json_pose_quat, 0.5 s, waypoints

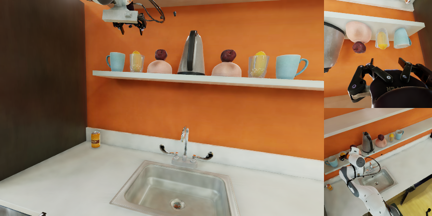R 661 20 804, 85 15 -50, -16 99 2, 87. Camera -90 -349 576, 95 25 -16, 27 -96 5
{"arm": {"position": [0.661, 0.020, 0.804], "rotation": [0.497, -0.067, 0.864, 0.049], "gripper": 0.087}}

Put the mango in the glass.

{"arm": {"position": [0.656, 0.017, 0.801], "rotation": [0.492, -0.072, 0.866, 0.050]}}
